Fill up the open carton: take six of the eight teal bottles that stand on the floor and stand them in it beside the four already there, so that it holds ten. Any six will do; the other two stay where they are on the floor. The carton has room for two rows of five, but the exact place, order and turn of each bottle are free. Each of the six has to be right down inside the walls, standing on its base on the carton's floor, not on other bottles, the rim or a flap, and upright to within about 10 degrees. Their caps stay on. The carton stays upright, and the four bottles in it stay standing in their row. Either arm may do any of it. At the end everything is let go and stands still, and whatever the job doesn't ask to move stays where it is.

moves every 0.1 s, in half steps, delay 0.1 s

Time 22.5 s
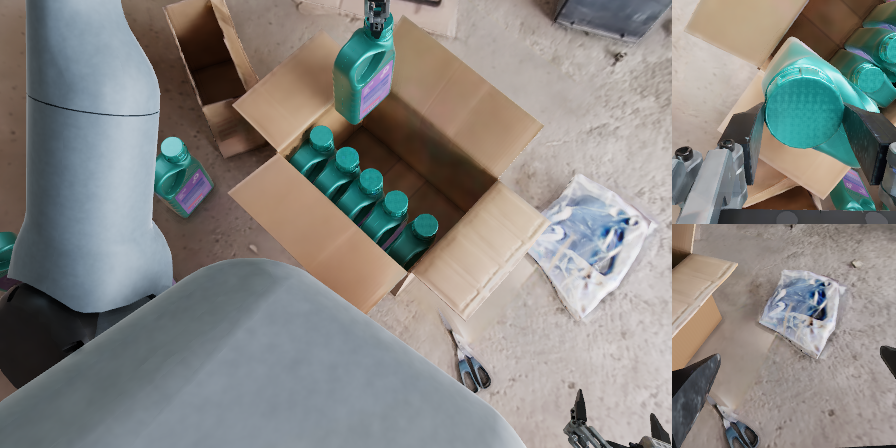C573 R597699252527557578595497469102e516652128 L517684393502600504488504401048e462561334

L499552496
L499556498
L497560499
L496572499
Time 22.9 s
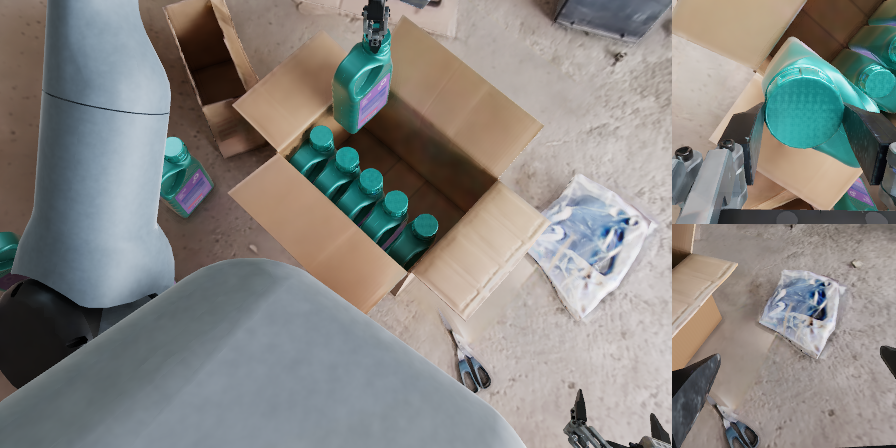C573 R597699252527557578595497469102e516652128 L517694393502600504488504401048e464566337

L496580501
L494594502
L492604503
L491614503e502582535
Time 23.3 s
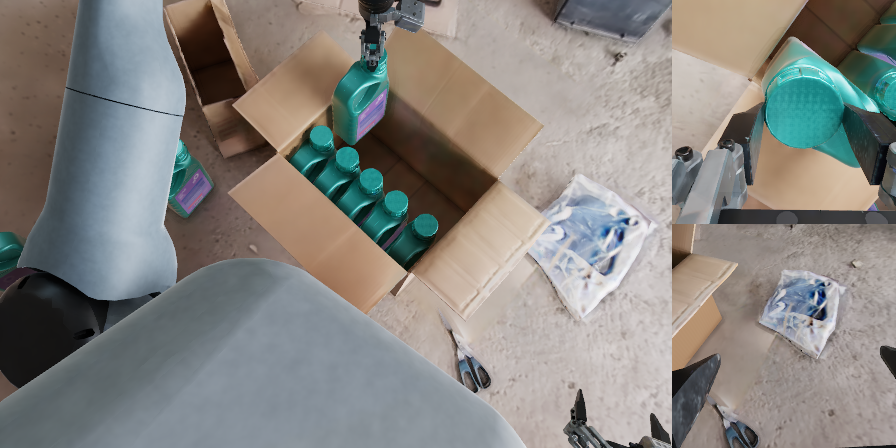C573 R597699252527557578595497469102e516652128 L517710393502600504488504401048e466576342

L491618503e501590534
L494612500
L497604499
L498580501
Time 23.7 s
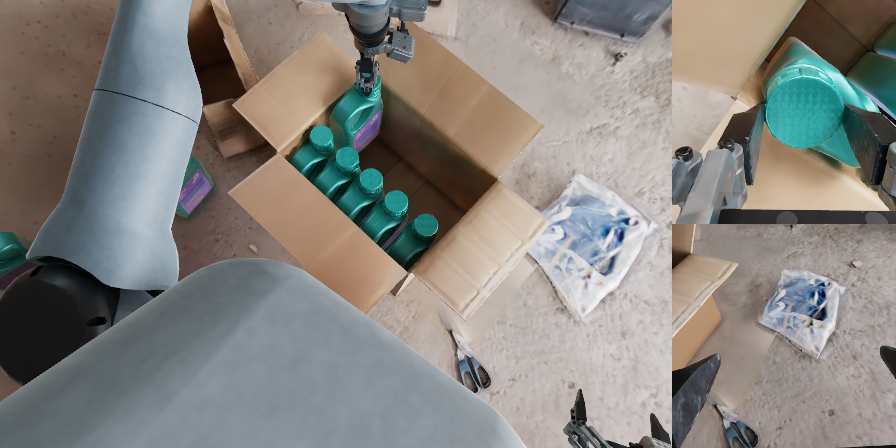C573 R597699252527557578595497469102e516652128 L516731394502600504488504401048e468591347

L497560499
L501538502
L500528500
L500518500e491520505
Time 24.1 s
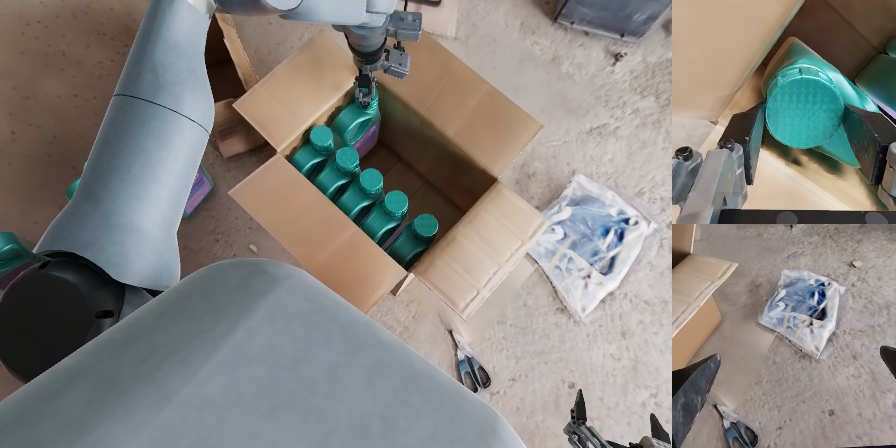C573 R597699252527557578595497469102e516652128 L516742394501600503488503401048e470600349

L498512501e489516506
L498506501
L497504499
L496504499
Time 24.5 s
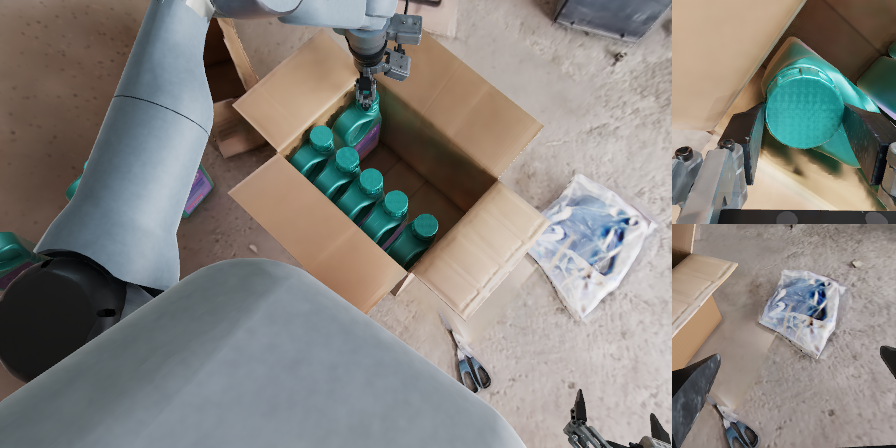C573 R597699252527557578595497469102e516652128 L516743394502600503488504401048e469602349

L496504499
L496504499
L497504499
L497504499
L497502499
L497502499
L497502499
L497502499
L497502499498500501514
L497502499498500501513
L497502499500500500510
L503496503
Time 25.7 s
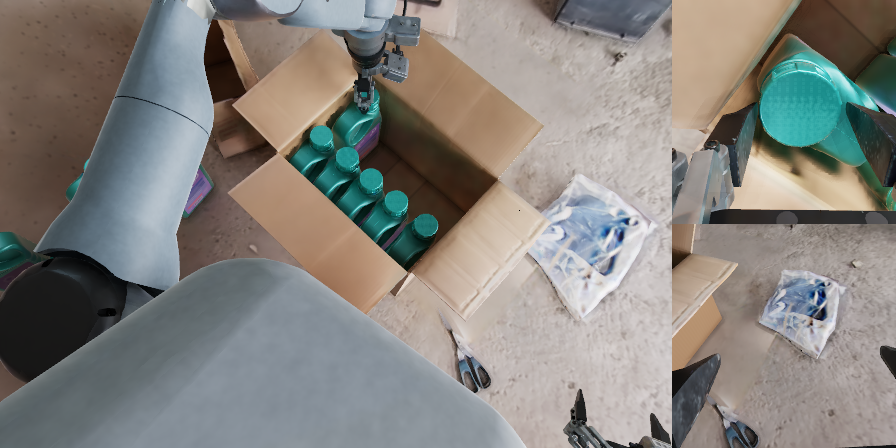C573 R597699252527557578595497469102e516652128 L515744394501600503488503401058e469603349

L505494502
L505494502
L503496503
L503484501
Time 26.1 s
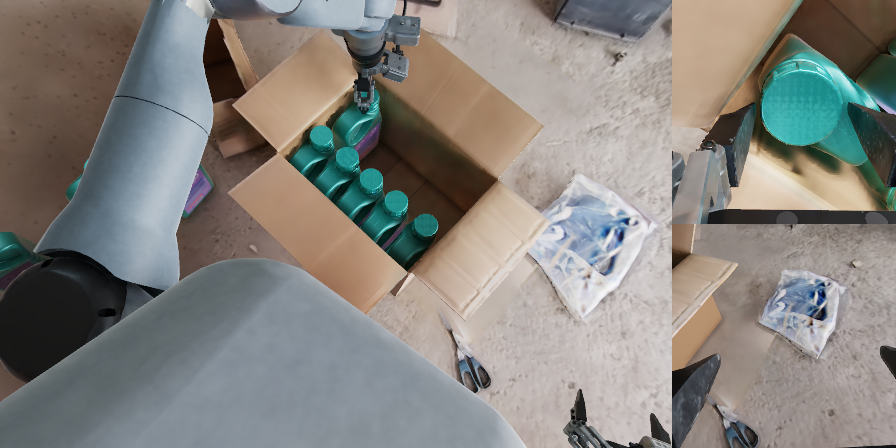C573 R597699252527557578595497469102e516652128 L515744394501600503488503401059e469603349

L502472499
L496442499
L490422497
L466422493
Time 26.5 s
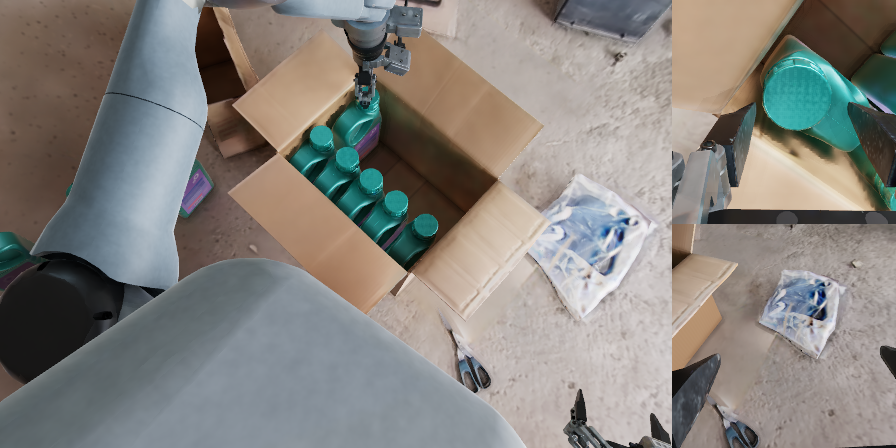C573 R597699252527557578595497469102e516652128 L515736394502600503488503401059e466596349

L443432482499500496500
L401454467498500494500
L382466459499502492500
L367484448496502489500e353460487
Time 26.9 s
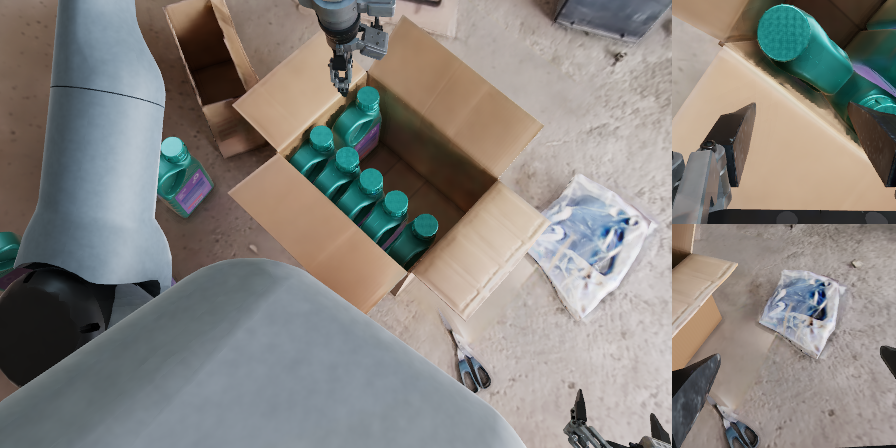C573 R597699252527557578595497469102e516652128 L502723391505600504488504401059e452582347

L366494446495500487500e346476478
L367500448495500485500
L369500449497502484500
L366500452497500486500
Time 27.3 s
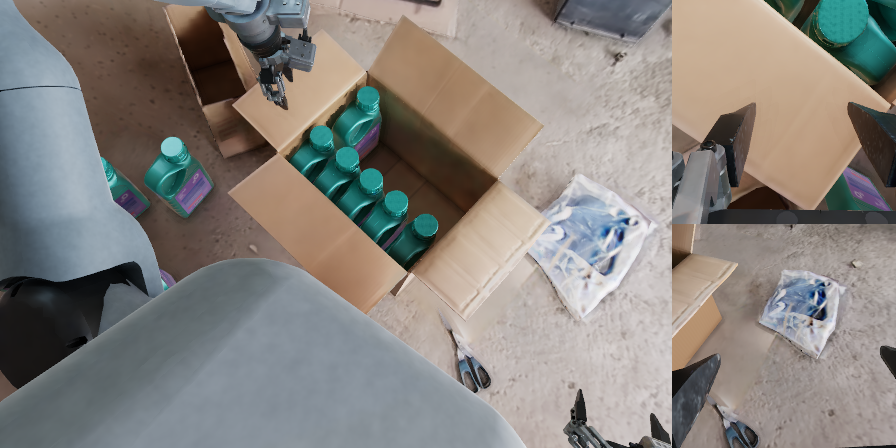C573 R597699252527557578595497469102e516652128 L474722382515599502486504401059e423577342

L366500450497500486500
L369498453497500486500e374510432
L366500457497498486500e391510433
L375504459499498485500
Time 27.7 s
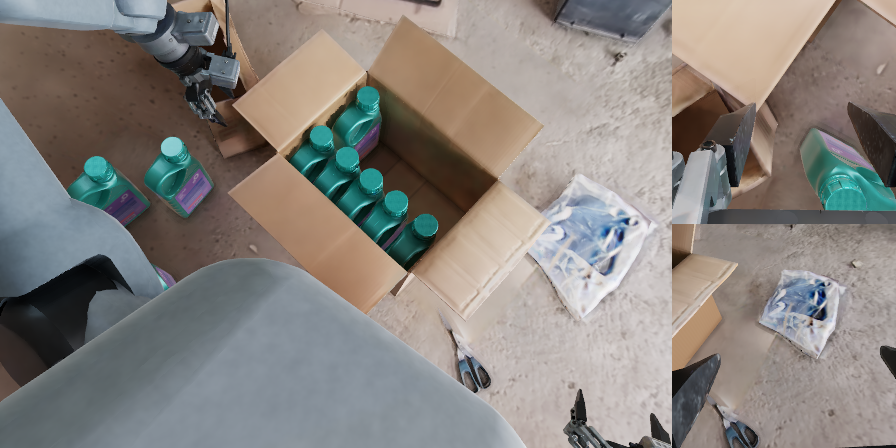C573 R597699252527557578595497469102e516652128 L447721373525597500485503401059e399577331

L373506465499498490500
L390514471498498494500
L407520478
L444520486499500498500
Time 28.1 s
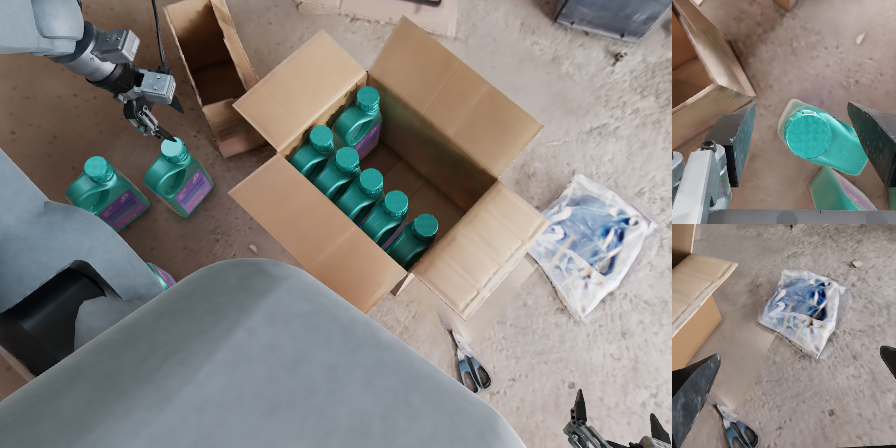C573 R597699252527557578595497469102e516652128 L425723366532595499485504401059e390577324

L468520492
L489512498
L495506498
hold
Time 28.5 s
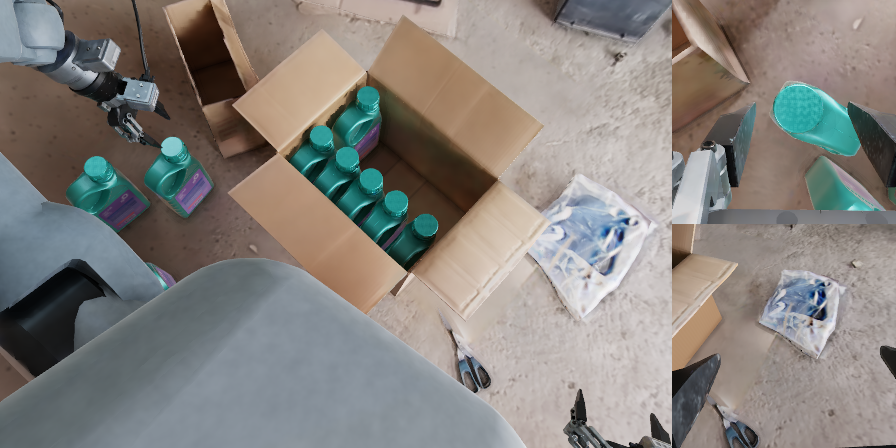C573 R597699252527557578595497469102e516652128 L419725365533594498485504401059e389580324

hold
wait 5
L500518500500500500514
L500536500500500500514
L500562500500498500510
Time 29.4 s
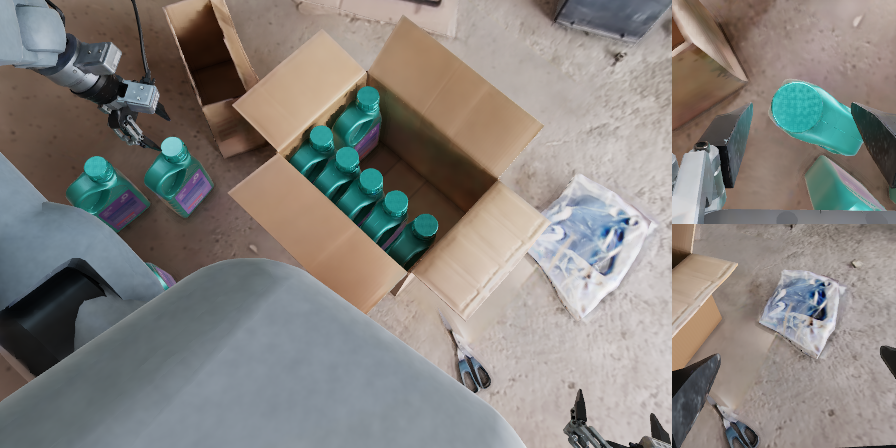C573 R597699252527557578595497469102e516652128 L419728364533594498485503401067e388582324

L499580504
L501566502
L502540506
L501514510
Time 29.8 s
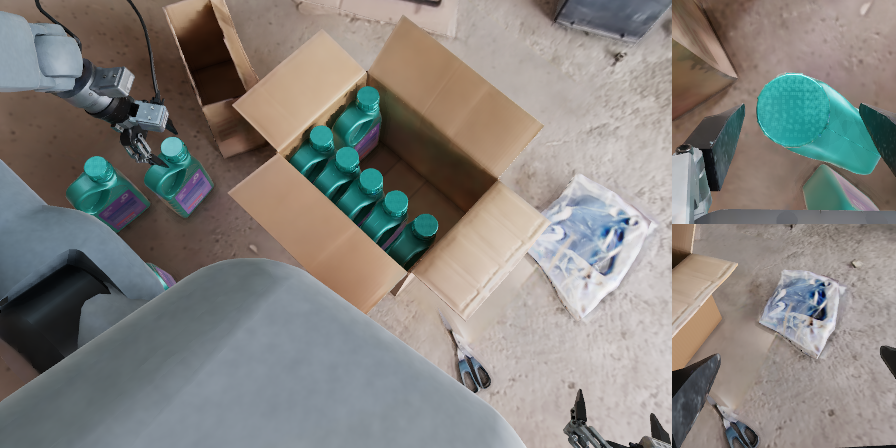C573 R597699252527557578595497469102e516652128 L419741363533595498486503401073e382595324

L500504506
L499498504
hold
hold
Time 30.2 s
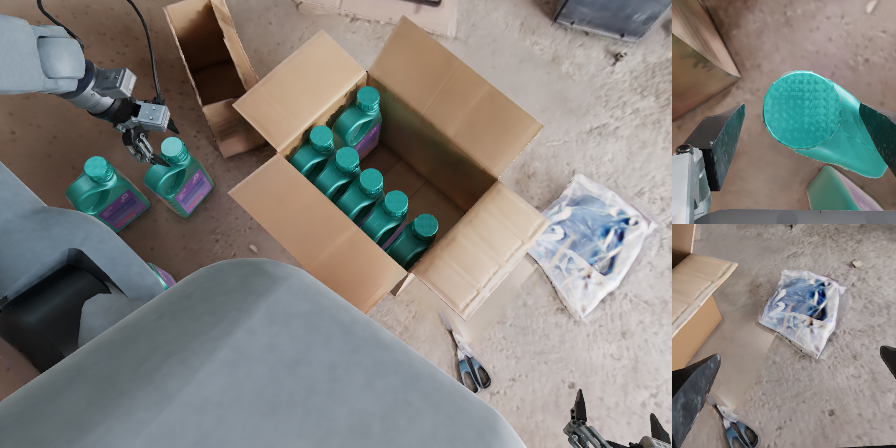C573 R597699252527557578595497469102e516652128 L419743364533594499486503401073e381597324

hold
L501500502500500500461
L501500502500500500461
L501500502502500499471
L500500500500500500487
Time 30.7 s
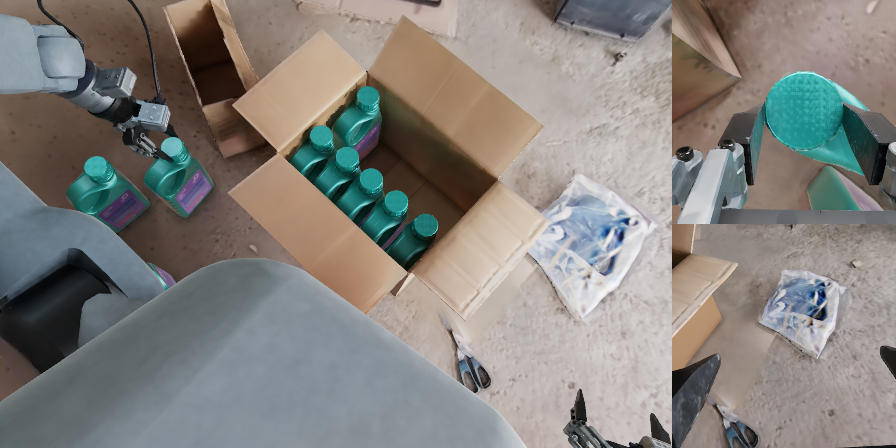C573 R597699252527557578595497469102e516652128 L419743364533594499486504401047e381597324

L499500498500500500487
L500500500500500500487
L500486500
L500472500
L501436504
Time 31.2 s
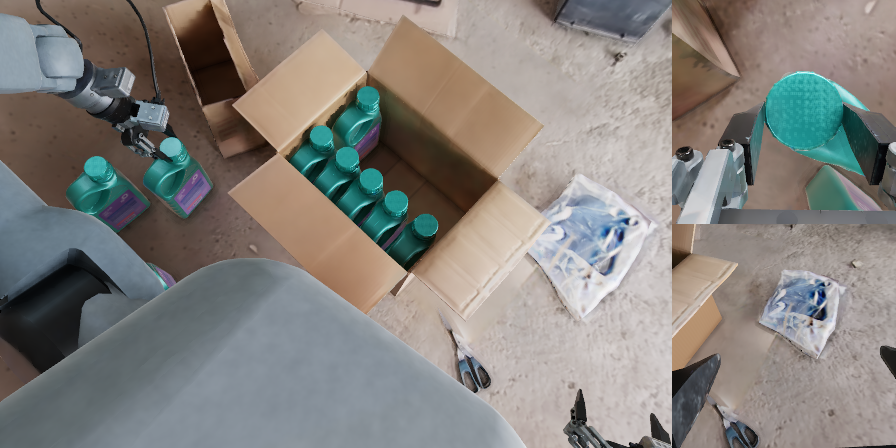C573 R597699252527557578595497469102e516652128 L418741364533594498486503401047e383594324

L503410501
L507380502
L513368495
L526362495
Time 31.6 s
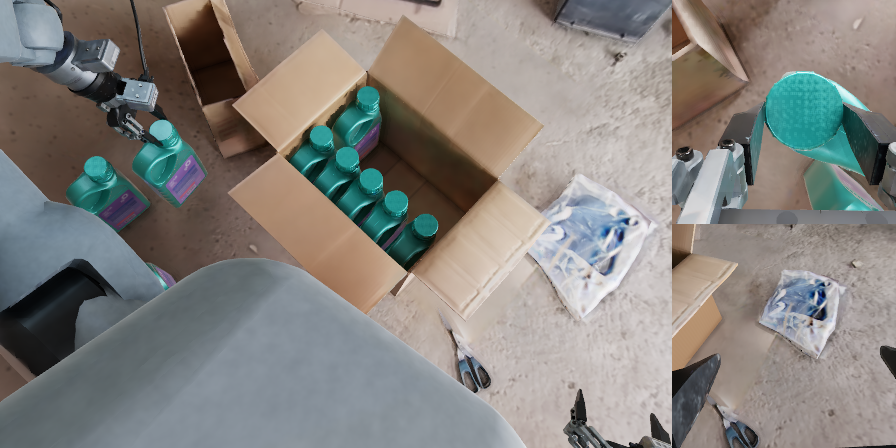C573 R597699252527557578595497469102e516652128 L419722365533594499486503401047e391576324

L536364494
L556372491
L571376490502504499490
L595392487
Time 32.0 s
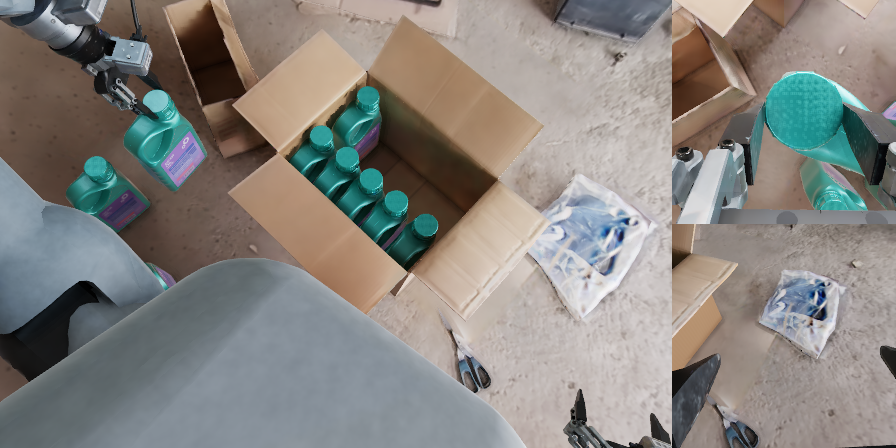C573 R597699252527557578595497469102e516652128 L427695363532595498486503401047e401555315

L610404488e528446448
L626428483499506498490e525462462
L634442484501506497490
L642462481501508497490
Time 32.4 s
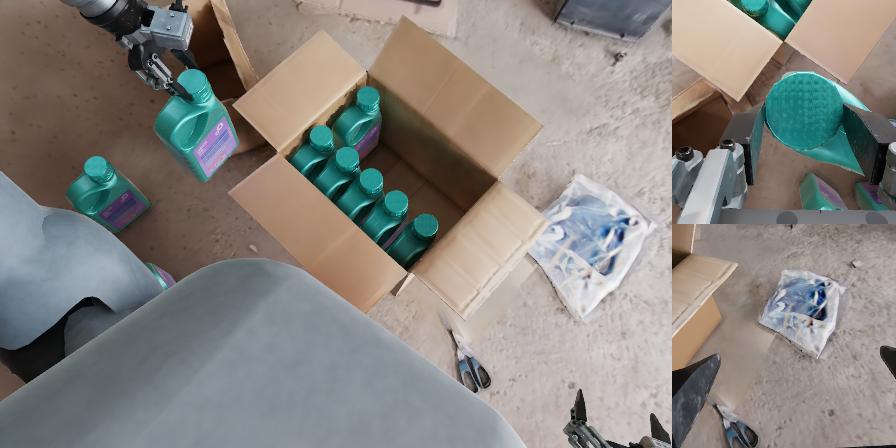C573 R597699252527557578595497469102e516652128 L449677361532595498485503401047e408545306

L643478479500508500490
L643492479498508501490
L643498479500508500490e534506535
L643502479500508500490e534512541
